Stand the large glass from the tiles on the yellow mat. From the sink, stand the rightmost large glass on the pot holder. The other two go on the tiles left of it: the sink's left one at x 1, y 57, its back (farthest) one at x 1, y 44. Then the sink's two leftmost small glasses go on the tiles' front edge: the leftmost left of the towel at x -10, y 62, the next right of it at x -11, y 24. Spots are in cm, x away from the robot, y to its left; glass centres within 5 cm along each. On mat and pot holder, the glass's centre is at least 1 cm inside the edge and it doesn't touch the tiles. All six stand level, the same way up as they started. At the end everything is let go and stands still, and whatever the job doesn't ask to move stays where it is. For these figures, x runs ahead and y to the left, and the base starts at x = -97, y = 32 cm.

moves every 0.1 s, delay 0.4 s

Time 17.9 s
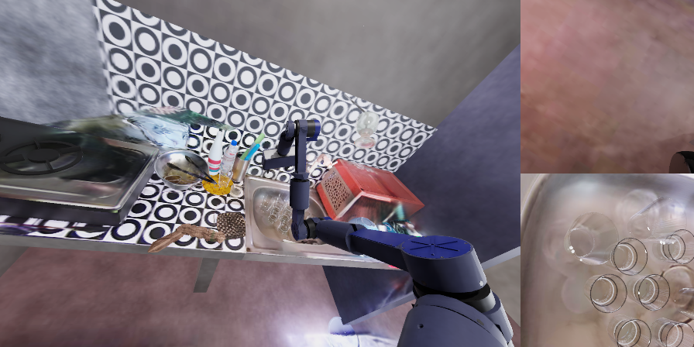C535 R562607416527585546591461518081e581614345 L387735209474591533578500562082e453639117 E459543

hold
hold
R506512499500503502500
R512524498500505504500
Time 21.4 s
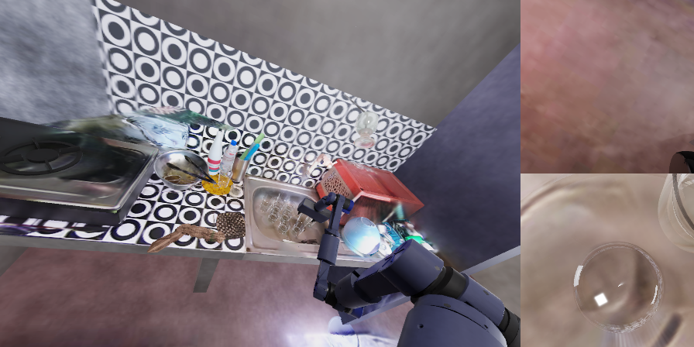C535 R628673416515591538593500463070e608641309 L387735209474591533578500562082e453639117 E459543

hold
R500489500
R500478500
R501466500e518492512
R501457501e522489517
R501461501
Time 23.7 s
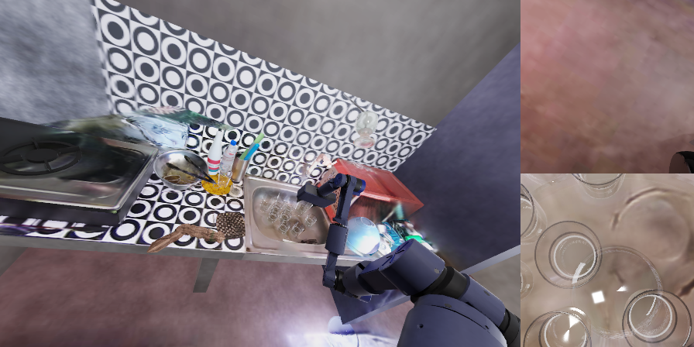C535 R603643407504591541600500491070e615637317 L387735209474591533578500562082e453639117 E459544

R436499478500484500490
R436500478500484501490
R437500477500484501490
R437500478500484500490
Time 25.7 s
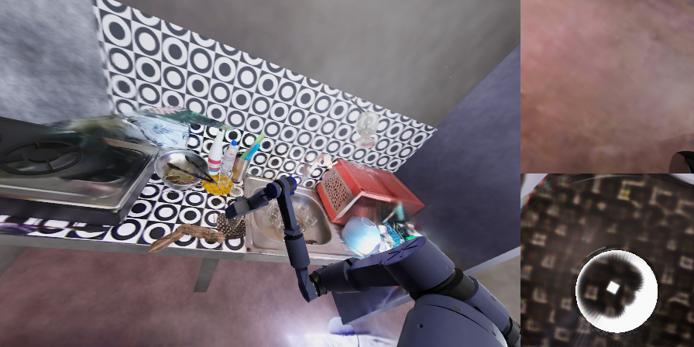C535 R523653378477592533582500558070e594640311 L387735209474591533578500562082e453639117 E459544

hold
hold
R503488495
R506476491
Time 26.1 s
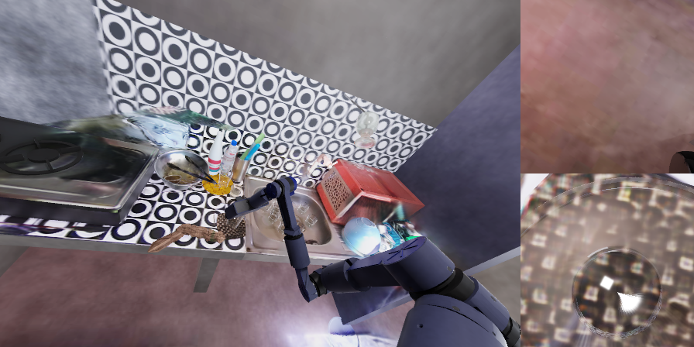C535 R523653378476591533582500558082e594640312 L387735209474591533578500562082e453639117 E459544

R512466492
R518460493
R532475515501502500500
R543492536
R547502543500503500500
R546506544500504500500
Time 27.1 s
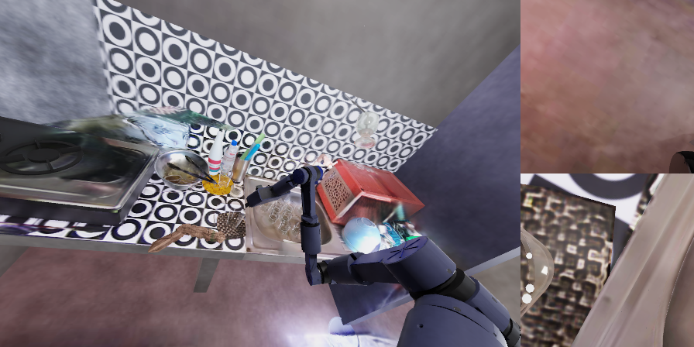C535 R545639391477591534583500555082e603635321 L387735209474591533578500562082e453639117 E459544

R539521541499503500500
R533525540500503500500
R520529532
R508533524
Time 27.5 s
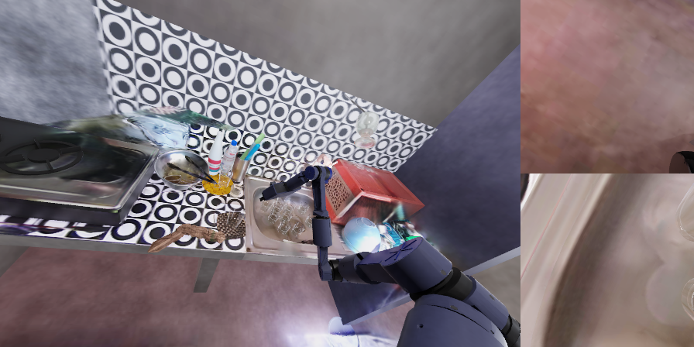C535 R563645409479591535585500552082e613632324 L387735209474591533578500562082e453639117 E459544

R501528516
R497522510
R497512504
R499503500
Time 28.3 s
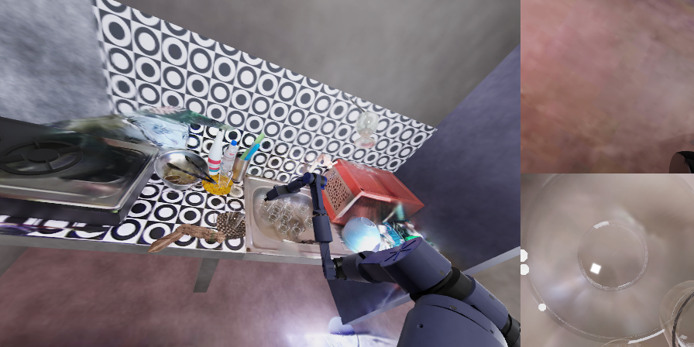C535 R572663426480591535587500550082e615631325 L387735209474591533578500562082e453639117 E459543

R496512507
R495515507
R496516506
R497515506
R497514506
R498508503499500500475
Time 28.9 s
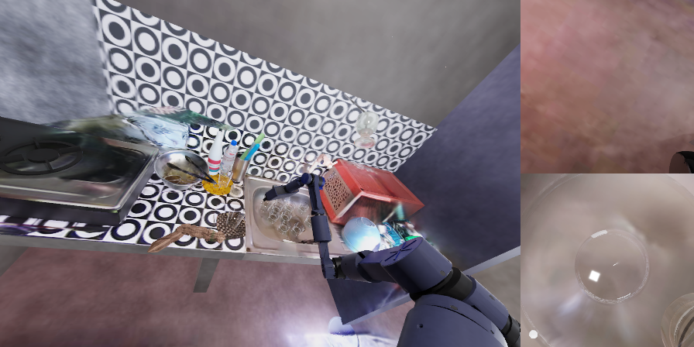C535 R571667428480591536587500549082e614631325 L387735209474591533578500562082e453639117 E459543

R499502500499500500475
R499499500500500500486
R500500500500500500488
R500500500500500500488
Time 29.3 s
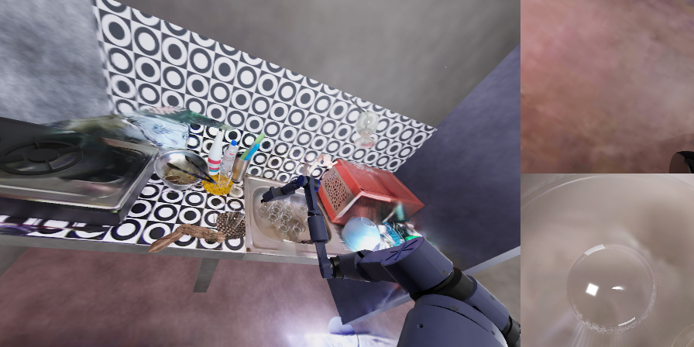C535 R570673430480591535587500549071e612632325 L387735209474591533578500562082e453639117 E459543

R500500500500500500488
R500489500
R500478500
R500466501
R500457501
R501460501
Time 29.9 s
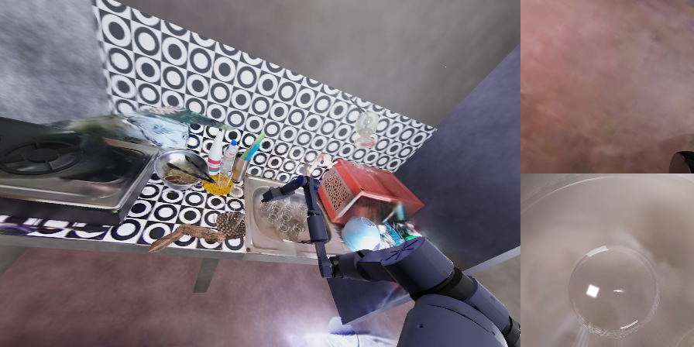C535 R570672430480592535587500550070e612631327 L387735209474591533578500562082e453639117 E459543

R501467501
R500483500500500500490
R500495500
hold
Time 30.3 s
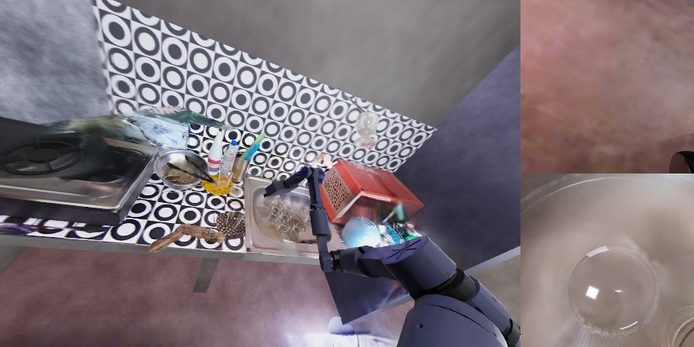C535 R569657430479592535586501550067e612628331 L387735209474591533578500562082e453639117 E459544

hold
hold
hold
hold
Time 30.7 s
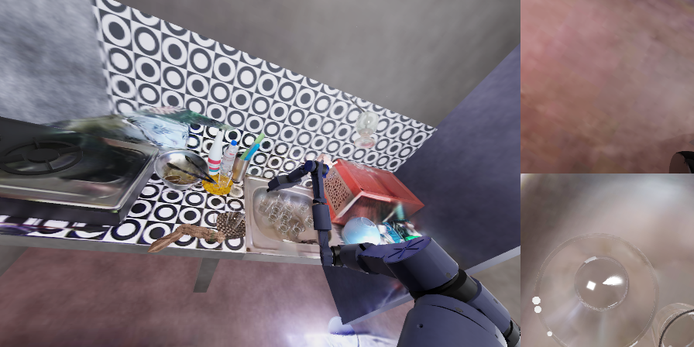C535 R569652430479591535587500550058e612626333 L387735209474591533578500562082e453639117 E459544

R501506493500502500508
R502511487500504500508
R501519484500505500520
R501524484500507500516
R500522492500504500507
R498516501
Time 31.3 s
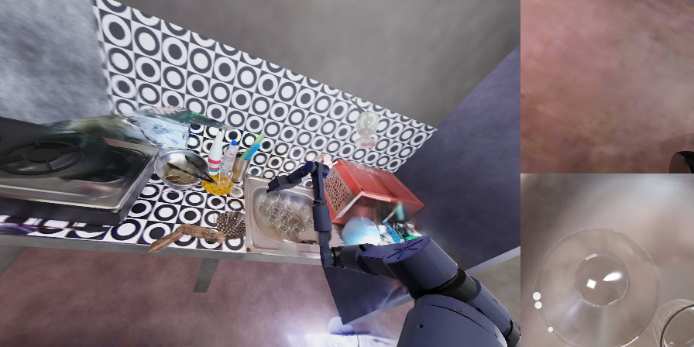C535 R569653428480591536588500548066e613628330 L387735209474591533578500562082e453639117 E459544

R499508502
hold
hold
hold
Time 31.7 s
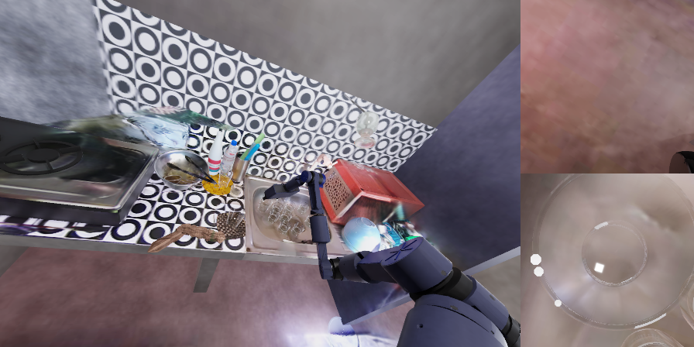C535 R570662424483591537591501542082e612632325 L387735209474591533578500562082e453639117 E459544

R497507503
R494515505
R495518506
R496517507
R497516507
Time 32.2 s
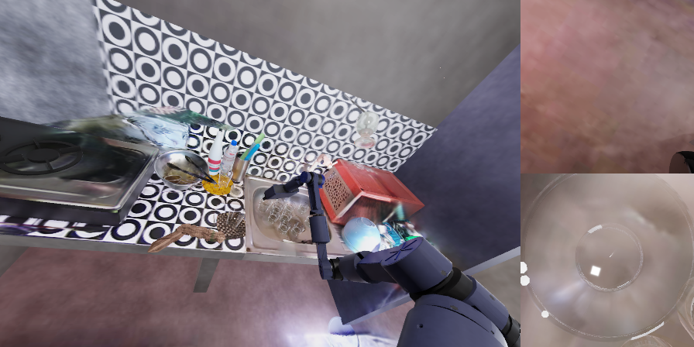C535 R570663425483591537591500542082e612632324 L387735209474591533578500562082e453639117 E459544

R497515506
R498508503500500500475
R500502501500500500475
R500500500500500500486
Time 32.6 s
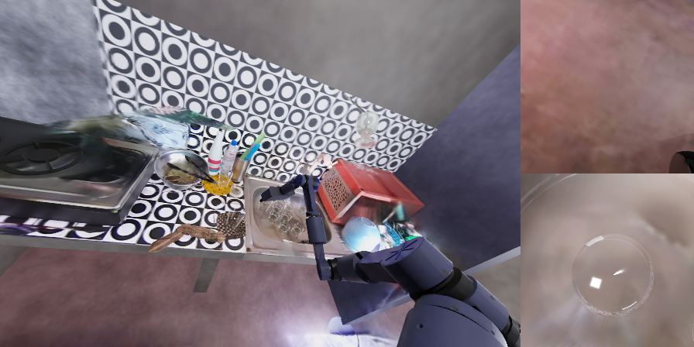C535 R568671428483591537591500542082e610633324 L387735209474591533578500562082e453639117 E459544

R500499500500500500488
R500499500500500500488
R500500500500500500488
R500489500
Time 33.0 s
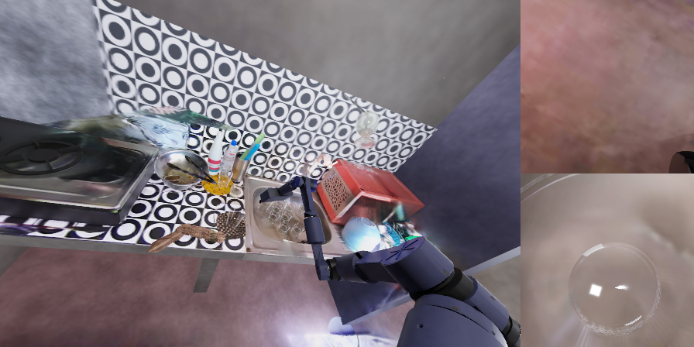C535 R567673428483591537591500542070e609633324 L387735209474591533578500562082e453639117 E459544

R500478500
R500466501
R501457501
R500460501
R500467501
R500482500
R501494500
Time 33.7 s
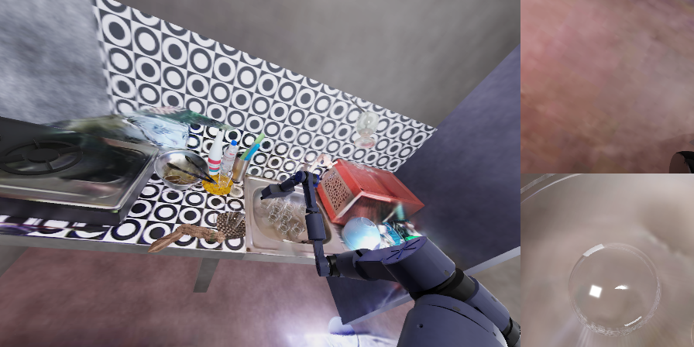C535 R567661428483592536591500542070e609631328 L387735209474591533578500562082e453639117 E459544

hold
hold
hold
hold
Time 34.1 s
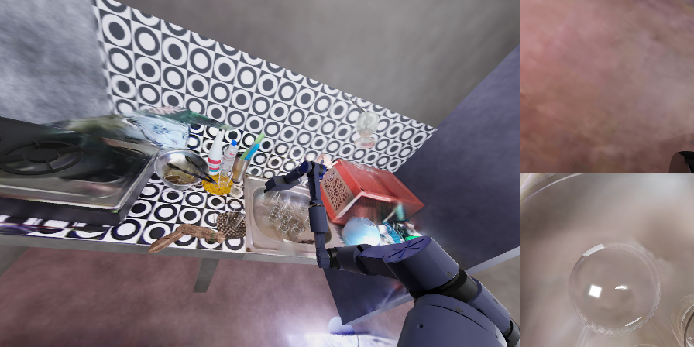C535 R567652428483591537591500542070e609627332 L387735209474591533578500562082e453639117 E459544

R498485499500498500490
R495471498500497500490
R481460493501495500490
R469454488501494500490
R460454484500493500490
R457454483500493500490
R452462480500493501490
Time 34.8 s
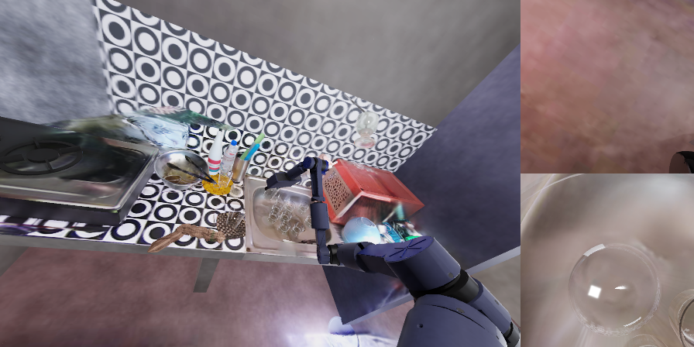C535 R564642427481591536589500546070e607624336 L387735209474591533578500562082e453639117 E459544

R447469478501493501490
R443482477500493500490
R441491476500493500490
R440497474500493500490
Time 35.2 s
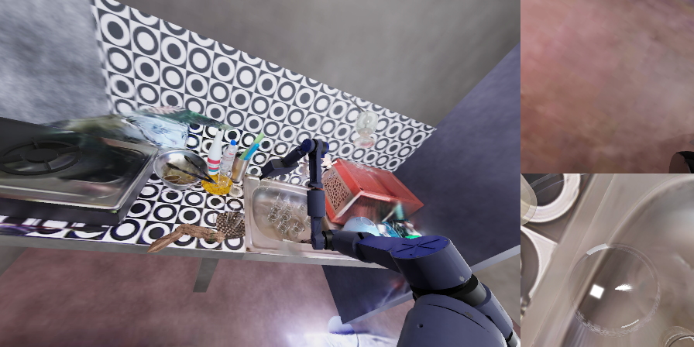C535 R546624419477591534584500555070e598618343 L387735209474591533578500562082e453639117 E459544

R439499474500493500490e469495498
R439499474500493500490e469493497
R440499475501493500490
R439498475501493500490
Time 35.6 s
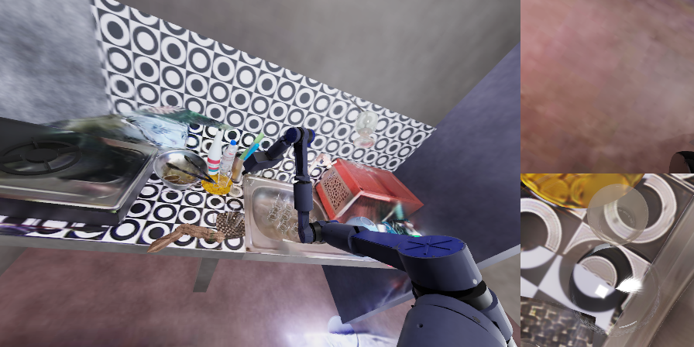C535 R522619408474591532578500563070e584615344 L387735209474591533578500562082e453639117 E459544

R439499474500493500490
R439499474500493501490
R439499474500493501490
R439498474500493500490
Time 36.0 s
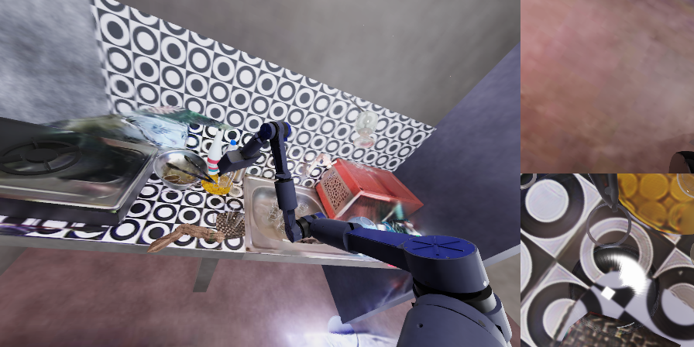C535 R497619397472591529571500570070e570613342 L387735209474591533578500562082e453639117 E459544

R439498474500493500490
R441508475500492500490
R443516476500492500490
R459535482500495500490
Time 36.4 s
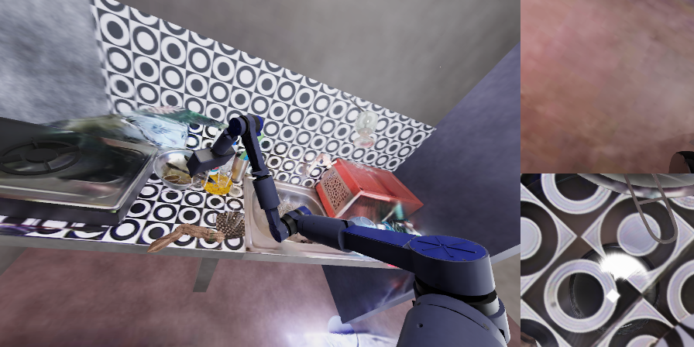C535 R472619386469591526564500577070e555608337 L387735209474591533578500562082e453639117 E459544

R474551488
R488557494
R497554498
R500540499
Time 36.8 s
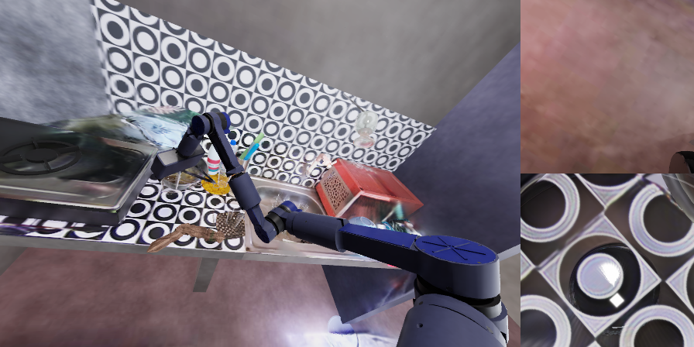C535 R448625376465591523556501583070e544606331 L387735209474591533578500562082e453639117 E459544

R501528499
R500519500
R500516500
R500508500
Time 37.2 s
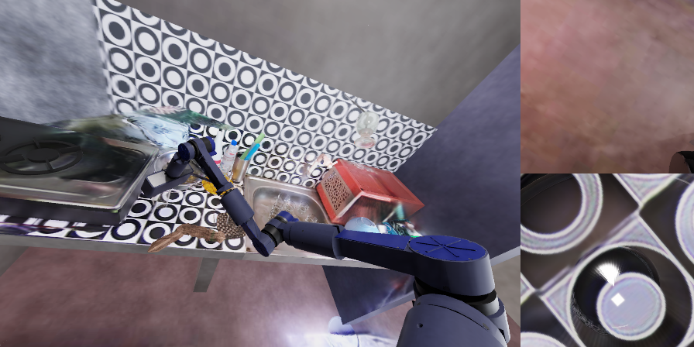C535 R447648375467592522556500583070e545612326 L387735209474591533578500562082e453639117 E459544

R500503500
hold
hold
hold
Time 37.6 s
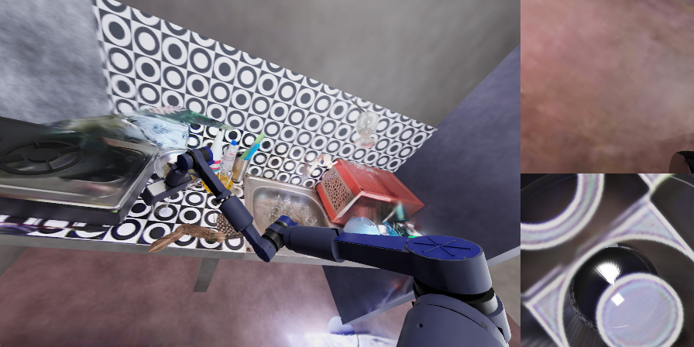C535 R446654375466592522556501583070e547614324 L387735209474591533578500562082e453639117 E459544

R500500500500500500514
R500499500500500500513
R500500500500500500508
hold
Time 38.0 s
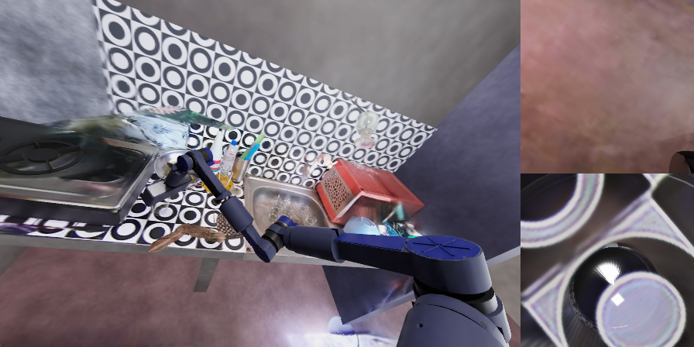C535 R446654375466592522556501583070e547614324 L387735209474591533578500562082e453639117 E459544

hold
hold
R505488497
R509476494
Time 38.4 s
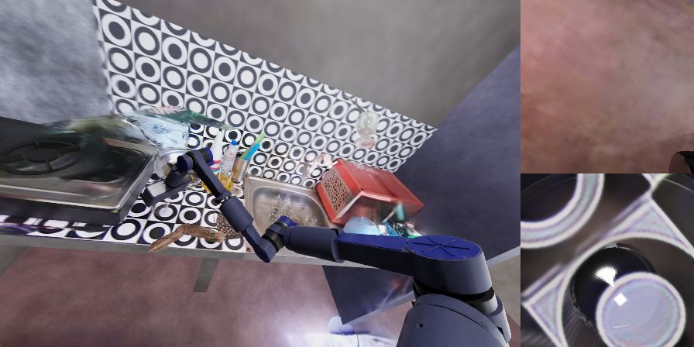C535 R446654375466592522556501583082e547615324 L387735209474591533578500562082e453639117 E459544

R517464493
R524457492500502500500
R541472505500508500500
R555488518500513500500
R562499525500515500500
R561502526500515500500
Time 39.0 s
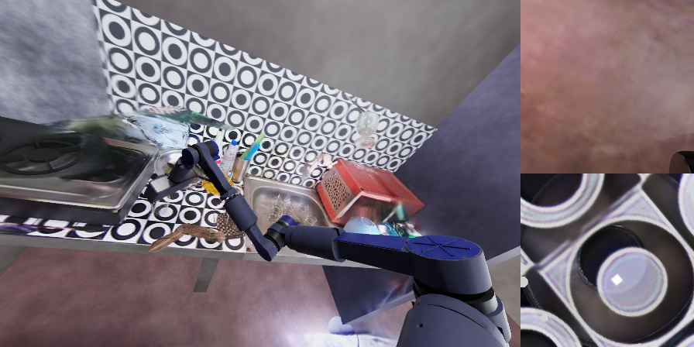C535 R453640372467591523557500582082e551616326 L387735209474591533578500562082e453639117 E459544

R562503526500515500500
R562502526500515500500
R562503526500515499500
R561503526500516499500e527510500
